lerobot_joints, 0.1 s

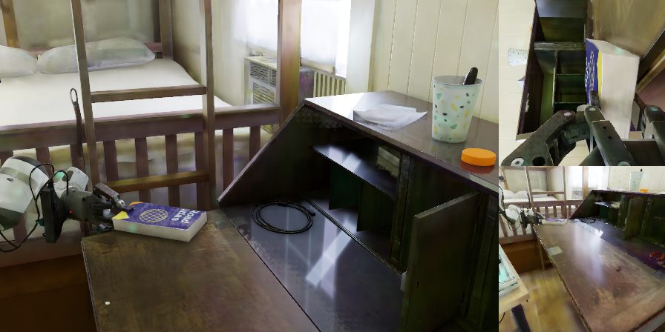R joints 79 71 -26 -80 -47 88 53, 482 330 9, 55 -84 -1, -2 0 -100, 33. Camera 93 -718 543, 54 76 -35, 82 -58 0
{"j1.pos": 79.4, "j2.pos": 71.3, "j3.pos": -25.8, "j4.pos": -79.5, "j5.pos": -46.5, "j6.pos": 88.5, "j7.pos": 52.8, "grip.pos": 37}

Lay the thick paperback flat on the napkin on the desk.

{"j1.pos": 79.6, "j2.pos": 71.5, "j3.pos": -26.2, "j4.pos": -79.4, "j5.pos": -47.0, "j6.pos": 88.4, "j7.pos": 53.4, "grip.pos": 0}
